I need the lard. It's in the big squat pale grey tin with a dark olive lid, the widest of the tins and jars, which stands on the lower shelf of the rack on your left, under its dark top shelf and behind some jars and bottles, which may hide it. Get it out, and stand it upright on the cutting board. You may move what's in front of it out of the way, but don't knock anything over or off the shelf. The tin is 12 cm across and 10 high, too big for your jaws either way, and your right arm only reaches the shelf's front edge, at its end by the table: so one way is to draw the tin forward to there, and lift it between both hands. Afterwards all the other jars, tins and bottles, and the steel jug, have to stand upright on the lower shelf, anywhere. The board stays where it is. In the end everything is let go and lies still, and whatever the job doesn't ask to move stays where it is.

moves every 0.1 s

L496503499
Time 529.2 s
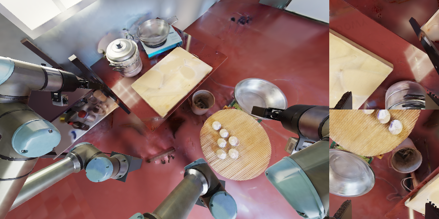C567 R582607293513587548402502521087 L404613331509589544402500520087

L492507497501499500500
L483515493502498499500
L476520490504497499500
L465529486505495499500
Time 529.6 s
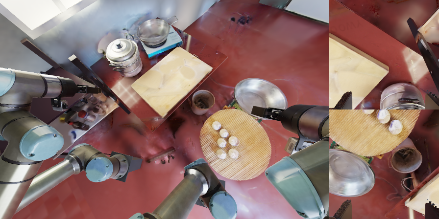C567 R582607293513587548402502521087 L399617329509588546402501517087

L458535484506495499500
L448544481506493499500
L443548479507493499500
L440551476508492500500
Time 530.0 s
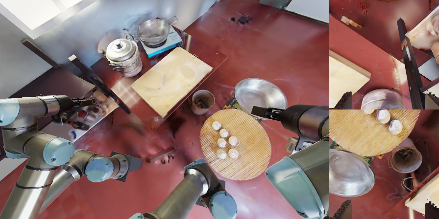C567 R582607293513587548402502521087 L382632323506584554400501510087

L440551476508493500500
L440551476508492500500
L439551477508492500500
L439552476508492500500
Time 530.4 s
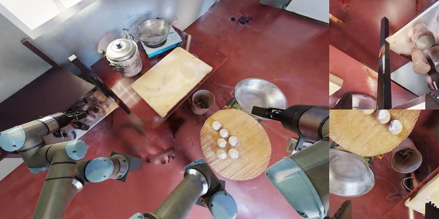C567 R582607293513587548402502521087 L357653313499577564400500498087

L439552476508493500500
L440553476507492500500
L440553476507492501500
L440552478508492501500
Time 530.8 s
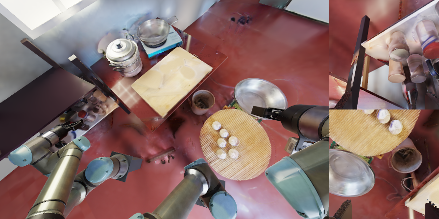C567 R582607293513587548402502521087 L335671304492570571401500488087

L440552480509492501500
L442551485510492501500
L443551489510491502500
L443548495511491503500
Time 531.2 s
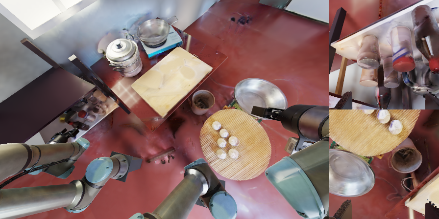C567 R582607293513587548402502521087 L313690299482560578402500478087

L444548499512490503500
L449543506512490503500
L453540512512490503500
L462531516510491503500
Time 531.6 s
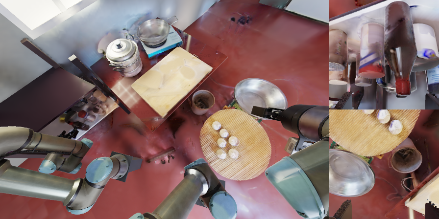C567 R582607293513587548402502521087 L297703300471549582405499467087

L467527515509492503500
L478518515506494502500
L483514515504495501500
L492507512502497501500
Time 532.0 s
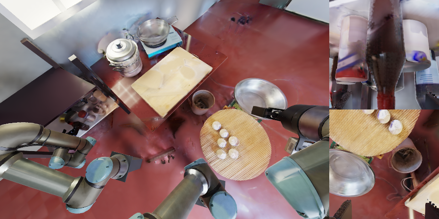C567 R582607293513587548402502521087 L287711306462540583409500459087

L495505509
L498502505
L499501503
hold
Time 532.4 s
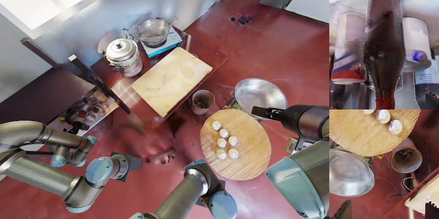C567 R582607293513587548402502521087 L286712308461539583409500458087

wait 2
L499499502501500500500
L498499505502500501500
L496498511505500502500
L495497516507500503500
L493496519509500503500
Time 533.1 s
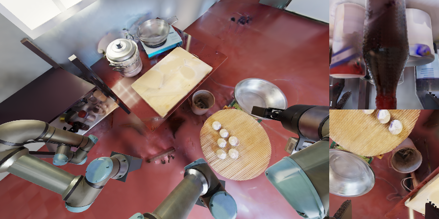C567 R582607293513587548402502521087 L284711312460533586409500458087

L493496520509500504500
L495498515506500503460
L497498510504500502460
L499499504502500501460
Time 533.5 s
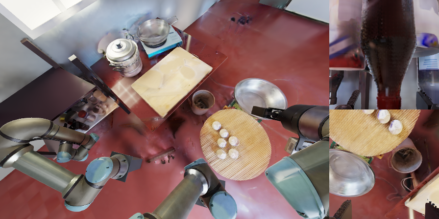C567 R582607293513587548402502521087 L282710317459525588409500458061

L499500502501500500460
L500500500500500500460
L500500500500500500465
L500499500500500500473
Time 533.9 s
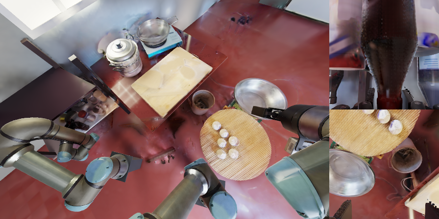C567 R582607293513587548402502521087 L282710317459525588409500458035

L500499500500500500474
L500500500500500500474
hold
L500496500
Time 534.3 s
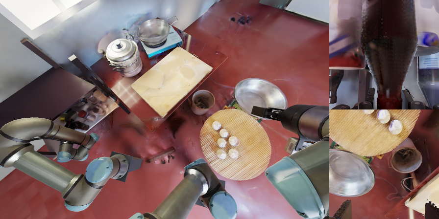C567 R582607293513587548402502521087 L282710317459524588409500458035

L500494500
L500491500
L500490500
L500493500
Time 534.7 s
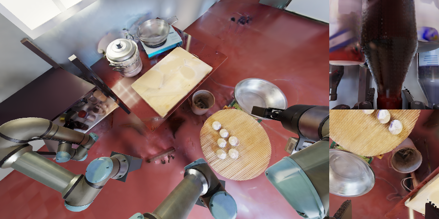C567 R582607293513587548402502521087 L282707317459524588409500458035

L499496500
hold
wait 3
L496500498500499500490
L492500495
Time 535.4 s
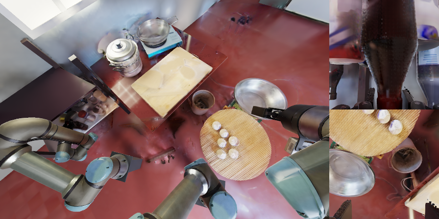C567 R582607293513587548402502521087 L281707317459525588409500457035

L483500489500497500490
L476499484500496500490
L465500478500494500490
L458500475500493500490
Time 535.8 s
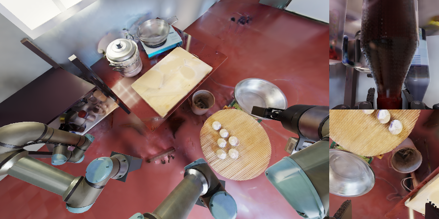C567 R582607293513587548402502521087 L272707310454525585412500452035

L452500473500492500490
L451499474500492500490
L452500476500493501490
L455501479500493501490
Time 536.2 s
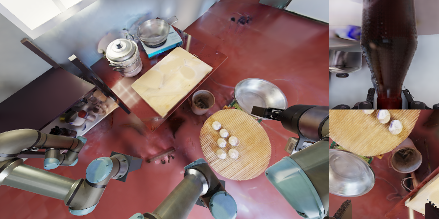C567 R582607293513587548402502521087 L254707301446524580417500444035

L464504483500495500490
L471507486500495499490
L483508492
L490508496
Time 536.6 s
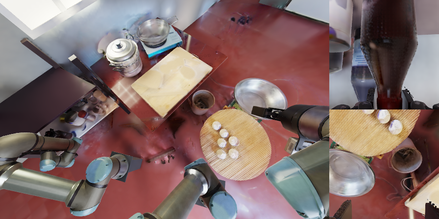C567 R582607293513587548402502521087 L245708296442524578420500440035

L497507499500500500540
L499506499500500500540
L500504500500500500540
L500503499500500500540
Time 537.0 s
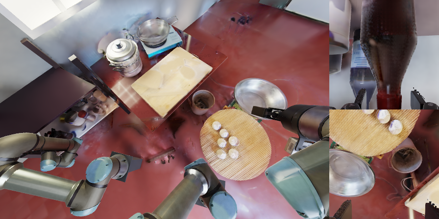C567 R582607293513587548402502521087 L244709296442524578420500440063

L500503499500500500530
L501503499499500499518
L501503500499500499506
hold
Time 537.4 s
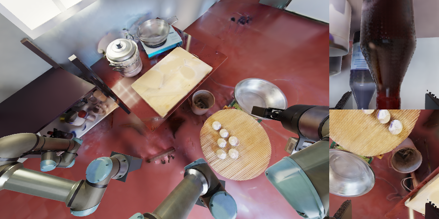C567 R582607293513587548402502521087 L244710296442525577420500440087

hold
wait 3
L502500497
L505500493
L512500484499500499500
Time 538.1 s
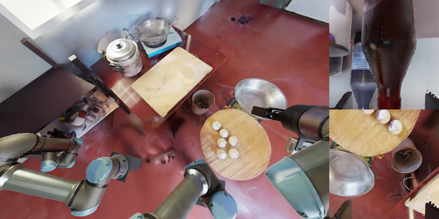C567 R582607293513587548402502521087 L246710295442525577420500440087

L516499477498500499500
L526500477497501498500
L533502481497501498500
L542505495496503497500
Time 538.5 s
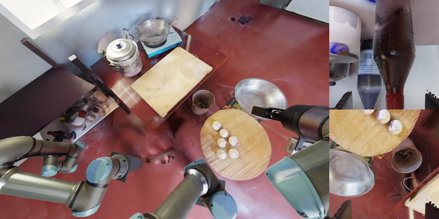C567 R582607293513587548402502521087 L256711288444530577419501441087

L546507505495504497500
L552510524494506497500
L555512534494507497500
L557514543495507497500
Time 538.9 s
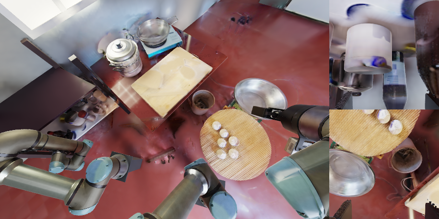C567 R582607293513587548402502521087 L272714295450536578416500446087

L557516544494507497500
L554516544495507497500
L551515543494507497500
L539515540496505498500
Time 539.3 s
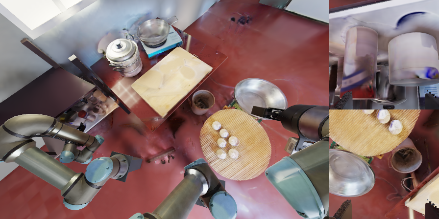C567 R582607293513587548402502521087 L291720311458543580411500454087

L530515539496504498500
L514513531498503499500
L506511526
L499508516
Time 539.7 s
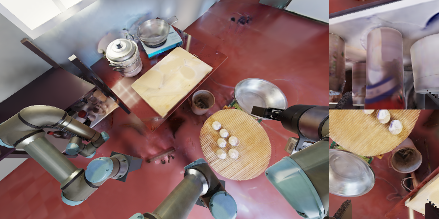C567 R582607293513587548402502521087 L298725324463547580409500458087

L498506511
L498502504
L499501502
hold
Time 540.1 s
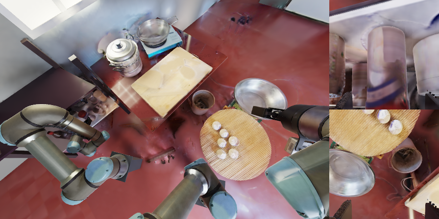C567 R582607293513587548402502521087 L298726326463547580409500458087

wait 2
L499500502
L498501505
L495501511
L493501516
L490502521
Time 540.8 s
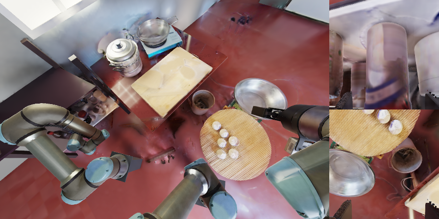C567 R582607293513587548402502521087 L296727329463547580409500458087

L489502524
L489502524
L490501522
L493501516
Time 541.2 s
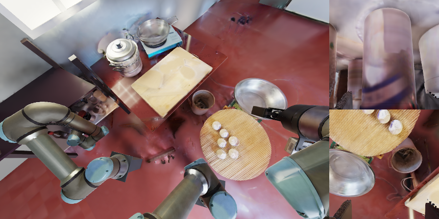C567 R582607293513587548402502521087 L292728338463547580409500458087

L494501512
L497500507500500500460
L498500504500500500460
L500499501500500500460
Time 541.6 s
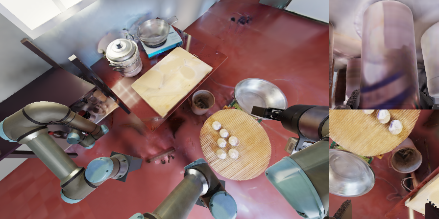C567 R582607293513587548402502521087 L291728341463547580409500458070

L500499500500500500473
L500499500500500500473
L500499500500500500473
L500496500
L500493500
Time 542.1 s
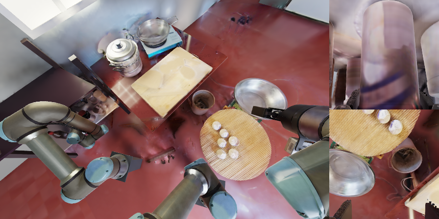C567 R582607293513587548402502521087 L291728341463547580409500458071

L500490500
L500490500
L500494500
L500497500
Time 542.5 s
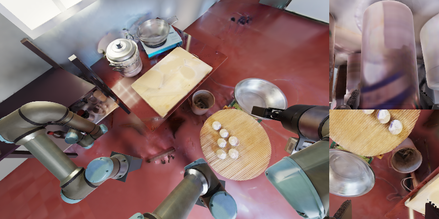C567 R582607293513587548402502521087 L291725341463547580409500458071

hold
hold
L500500505500499500490
L499500509500498500490
L499500521500496500490
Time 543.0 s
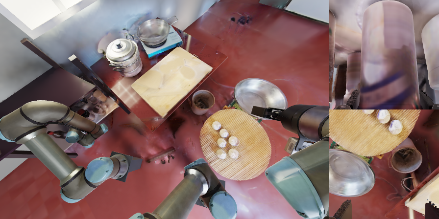C567 R582607293513587548402502521087 L291725342462547579410500457071

L498499528500494500490
L499499539500492500490
L498499543500491500490
L498502541500492500490
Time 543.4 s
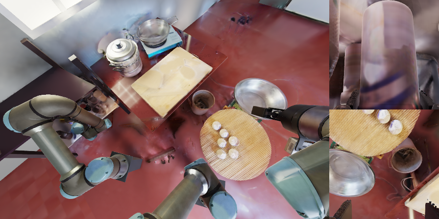C567 R582607293513587548402502521087 L290725356454548575415500448071

L498503534501493500490
L499506521500495500490
L500508513500497500490
L500507504500499500517
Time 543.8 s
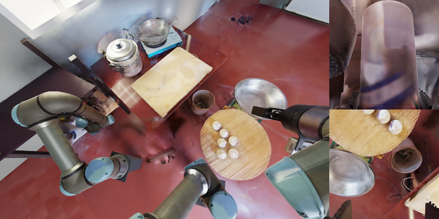C567 R582607293513587548402502521087 L290727364449547572418500443071

L500506502500500500517
L500503500500500500517
L500503500500500500510
L500502500
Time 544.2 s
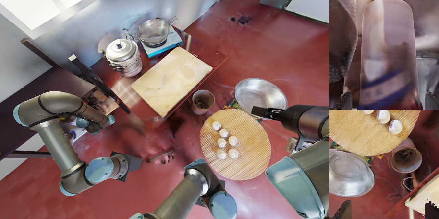C567 R582607293513587548402502521087 L289727364449547572418500443087

hold
hold
L500502500
L500502500
hold
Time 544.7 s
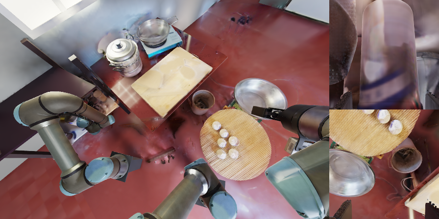C567 R582607293513587548402502521087 L289728364449547572418500443087

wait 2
L502498497
L504496494
L508490488
L511485484
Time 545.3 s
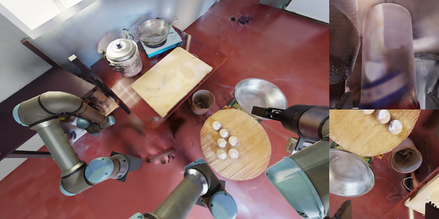C567 R582607293513587548402502521087 L291726361449547572418500443087

L514480477
L514478473500498500500
L503480470500494500460
L491484470500490500460
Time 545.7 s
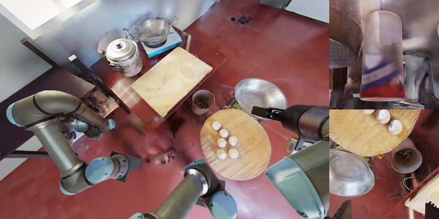C567 R582607293513587548402502521087 L295720352447548570421500439077

L471491470500484500460
L457495470500480500460
L444501471499476500471
L440502473499475499481
